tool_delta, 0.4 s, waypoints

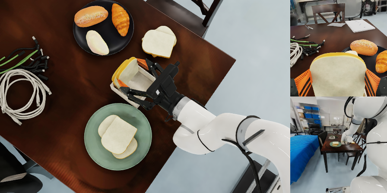R -71 1270 422, -76 19 62, 64 5 77, 97. Camera 1429, 0 97 25, 100 0 0

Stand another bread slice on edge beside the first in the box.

R498500507502502494498
